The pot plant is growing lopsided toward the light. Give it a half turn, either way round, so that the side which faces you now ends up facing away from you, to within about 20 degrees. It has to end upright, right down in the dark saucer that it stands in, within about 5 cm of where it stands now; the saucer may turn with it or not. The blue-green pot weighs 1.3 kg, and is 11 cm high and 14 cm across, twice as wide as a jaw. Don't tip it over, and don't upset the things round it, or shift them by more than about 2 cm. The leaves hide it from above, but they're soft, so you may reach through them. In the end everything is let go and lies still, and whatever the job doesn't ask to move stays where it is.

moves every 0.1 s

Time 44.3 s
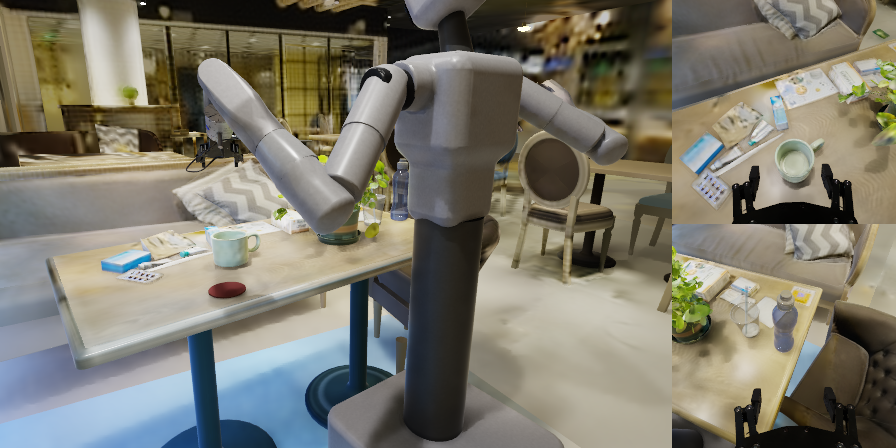C515 R614532629429559539550502587070e675522531 L427534515476559577596502529070e496538428

R496501500502498500500 L502501503500502502500
R492502501503496499500 L505502507500505503500
R482505503507491498500e507489505 L511505515500510507500
R473507504512486497500e510486510 L516507521501514510500e503490489
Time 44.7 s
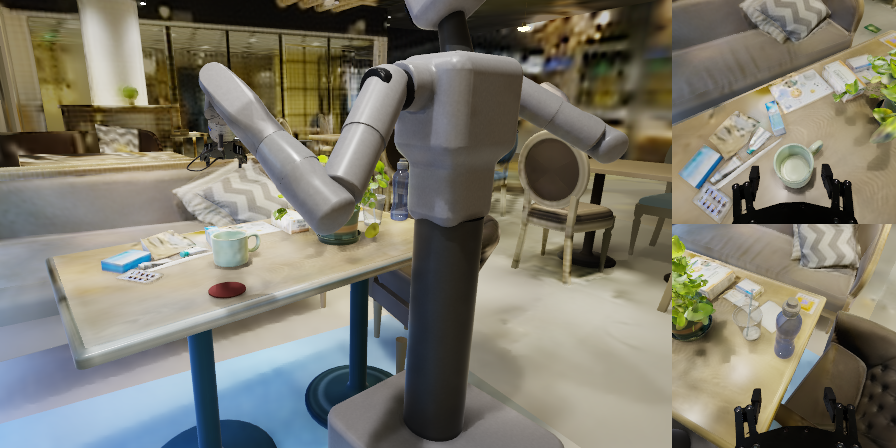C515 R609533630427557537541493591070e676521533 L430535520479556580598510519070e497538428

R466512502513482496500 L520509527501518513500e501486486
R462512504515480496500 L522513529499521515500
R460511505516479497500 L524513532499522515500
R460510504516479497500e507490533 L523512531500521515500
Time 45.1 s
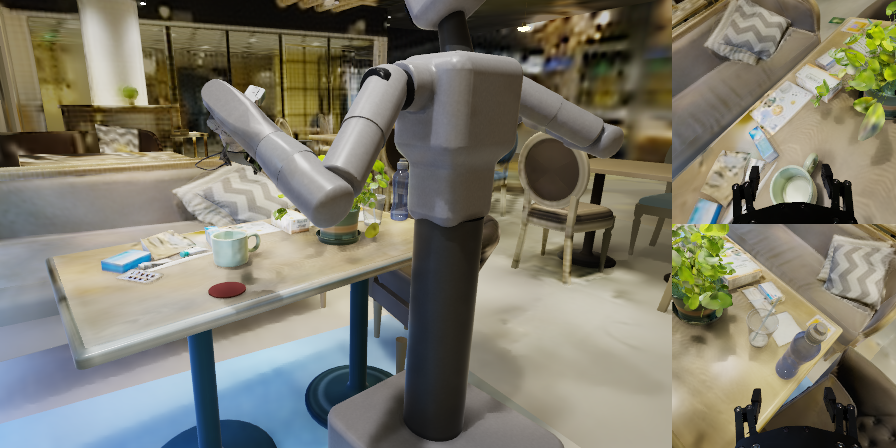C515 R594538631420553528513470595070e678519542 L438539532492552585594531490070e495533425

R460511502516480496500e507488535 L523510532500522515500e483484497
R460513500515480495500 L523511532500522515500e477479498
R459513498515479496500 L523513531499522515500
R458512497516479496500 L523514531500521515500
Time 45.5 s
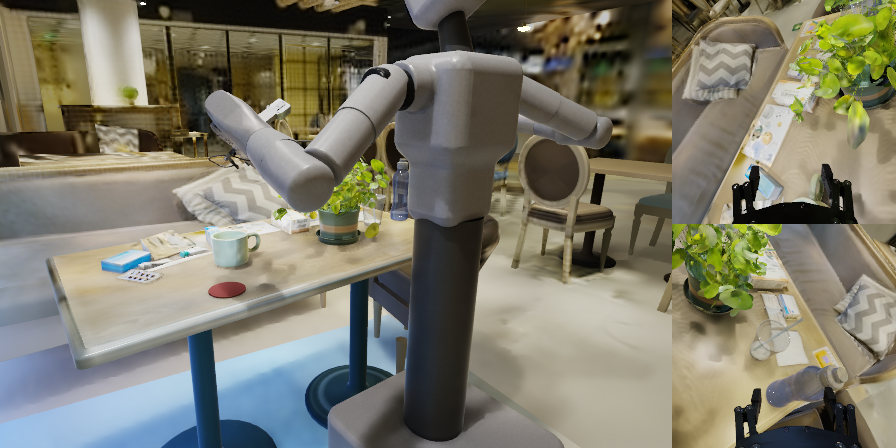C515 R578543631417553516484450585070e679514556 L448543545507551585577551463070e487527426

R458513493516479496500 L522512532500521515500
R458513491517479497500 L523512531500522515500
R458514487517479497500 L520511529500521515500
R458515483516479496500 L518511527500519514500
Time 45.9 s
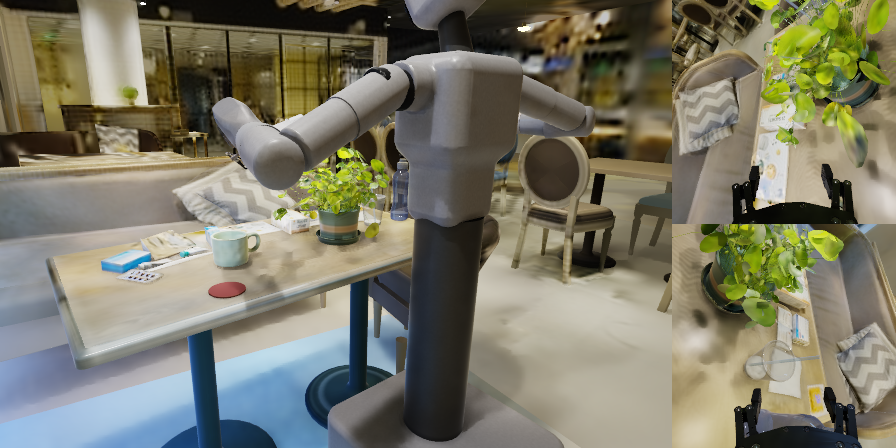C515 R563549627416554506462434565070e678509571 L456547556520553582554564445070e476520430

R464513482513482496500 L518511527500518514500
R471511484512485496500 L518511528501518514500
R477509486510488497500 L519510530502520514500
R480507487508489498500 L521510532502521514500
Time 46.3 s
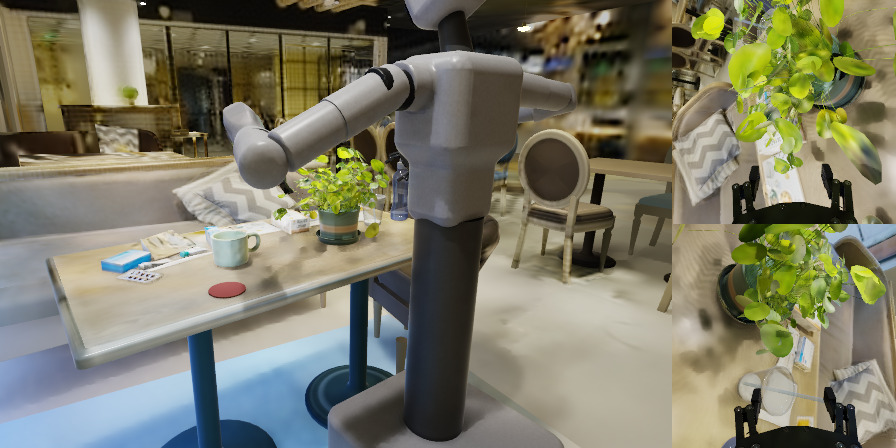C515 R550554620418557497448427545070e672493588 L464554566530559575523572434070e469522442

R477510481510487497500 L522510535502521514500
R475523471513484493500e444445543 L523512536502521515500
R468529457513481493500 L523514536502521515500
R463529451513480494500 L524515535502522514500
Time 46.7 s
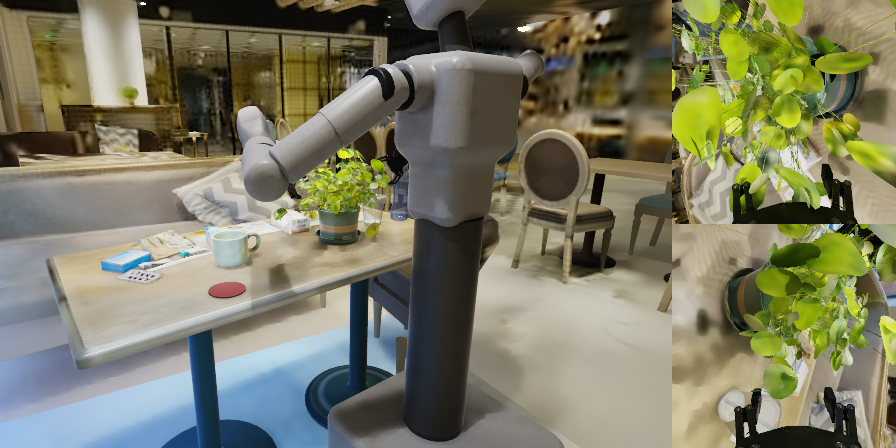C515 R538557613420560493440423520070e652469605 L472561579537566565486574434070e466532461

R465527448512481494500e447503528 L522516532502520513500e495503544
R468525449510482495500e459520522 L521516530501519513500e496499541
R475521457507487497500 L516514524501516511500
R480518464505490497500 L514510521501512508500
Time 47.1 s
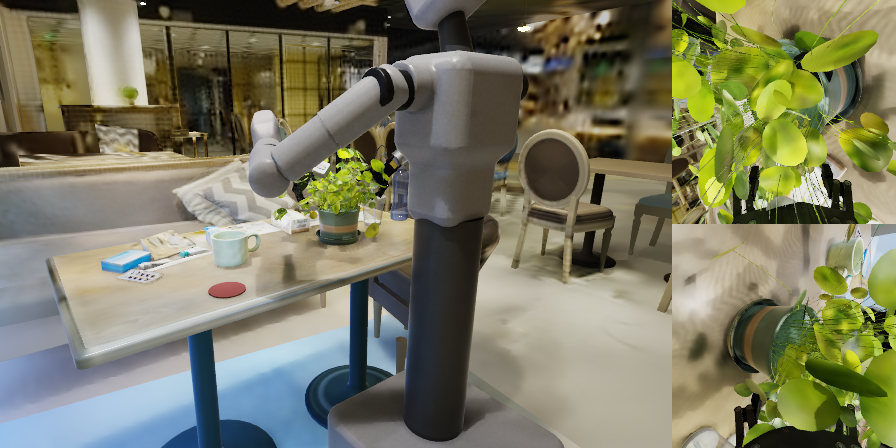C515 R523566594427567486434426490070e634474615 L480569591541573555453569444070e466533478

R488512474503494498500 L509507513500507505500
R493508483501497499500 L507503509500505503500
R498506491 L503502504500503502500e496494504
R500503496 L501500502e496494500
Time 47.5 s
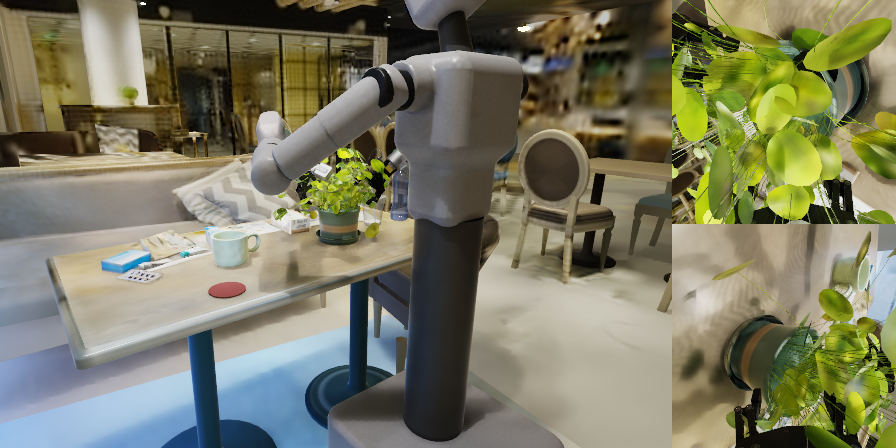C515 R521569588428568484434427485070e633481616 L483570594542574553447567448070e466533483

R501502499 L498500500
hold
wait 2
R512497503
R523494505
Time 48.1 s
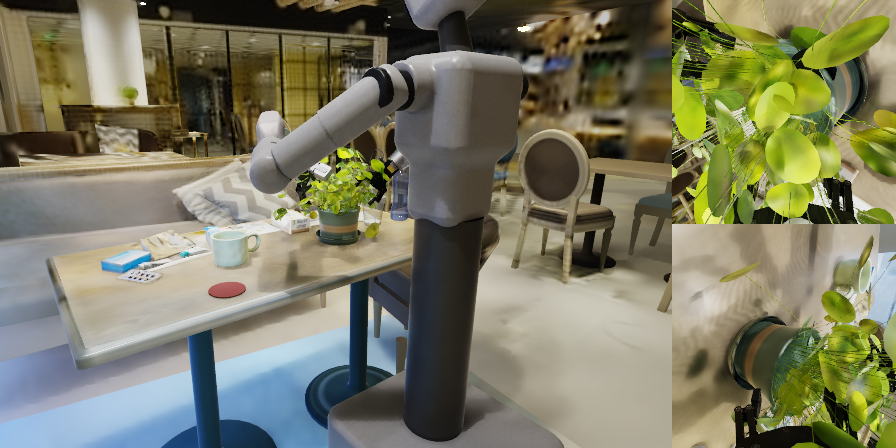C515 R524569589429568484433427485070e637481614 L483570594542574552447567448070e465532483

R544487512
R560482517
R566478522
R565477522500503502500e583531422
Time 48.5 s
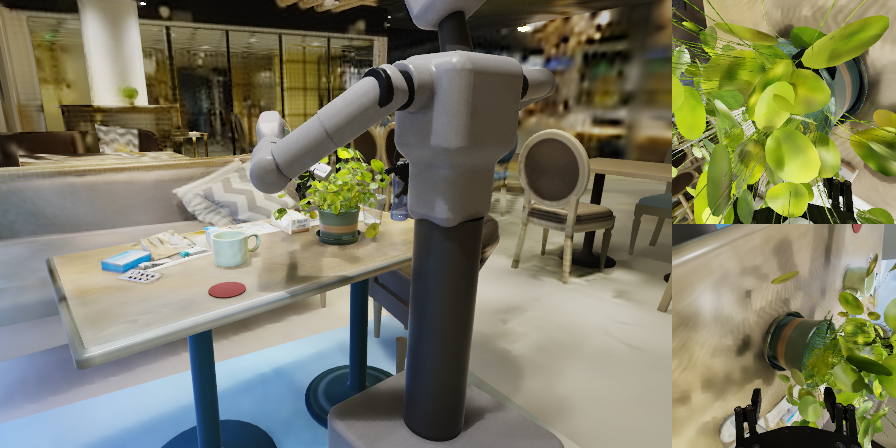C515 R544564592431570482432428483070e661482601 L483570594542574552447567448070e465532483

R546481518500503502500
R527487515500504503500
R511492507
R504497503
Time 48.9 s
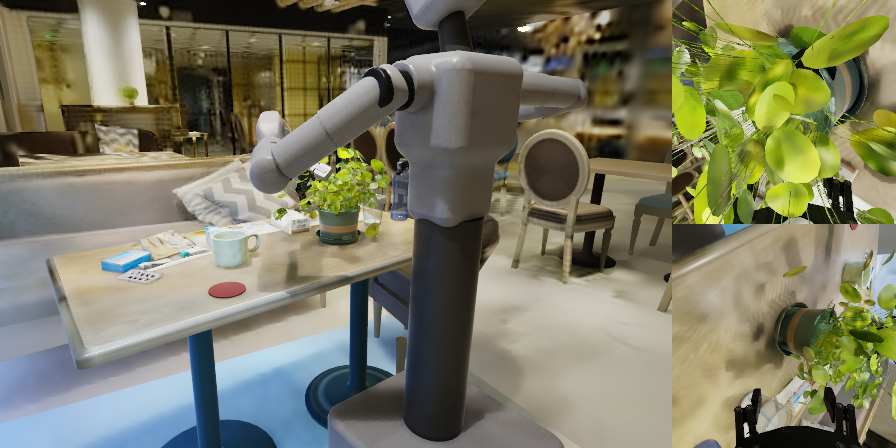C515 R558559597429568484434427485070e676491582 L483570594542574552447567448070e465532483

hold
hold
R500500501e500500500
R500501503500501500500e500502500
R500502505500503500500e500505498
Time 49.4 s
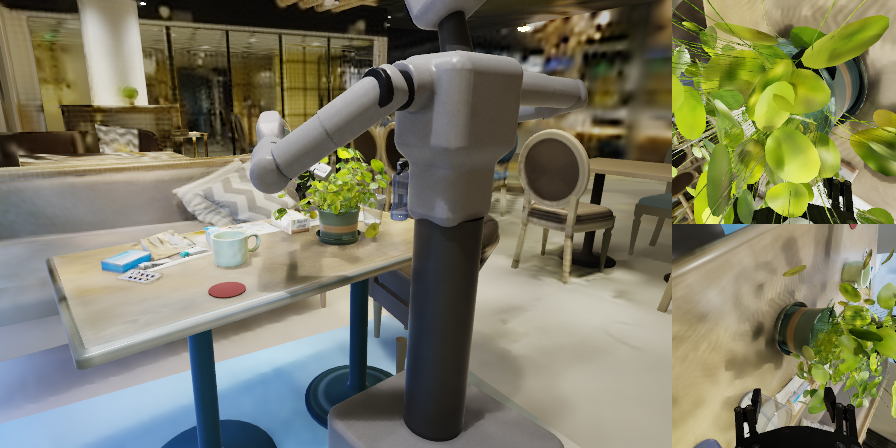C515 R558559598428568485433427485070e677491582 L483570594542574552447567448070e465532483

R499503509500505500500e501508497
R498503510500505500500e501511497
R496503512500506501500e500514497
R493502512500506502500e499516497
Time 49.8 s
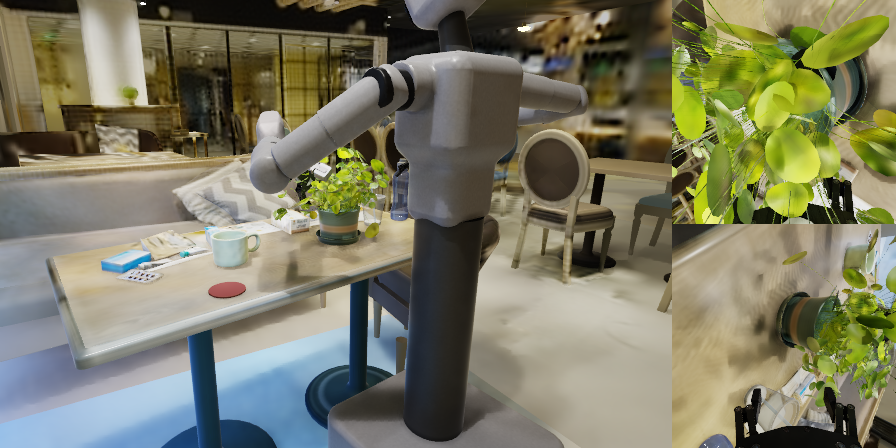C515 R558561600428568489432427490070e677495581 L483570594542574552447567448070e465532483

R491503511499506502500e498519498
R487503509499506503500e496522500
R483503507499505503500e493524502
R480502504499503503500e490525505
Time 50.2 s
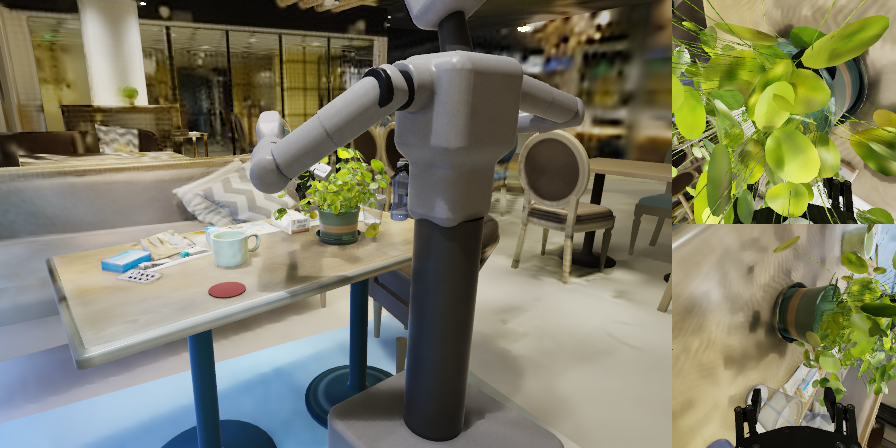C515 R553564603426567493433425498070e675504581 L483570594542574552447567448070e465532483

R475500502499502503500e487525508
R472500498499501503500e484525511
R469499494499499503500e482523513
R468498491499498503500e479521516
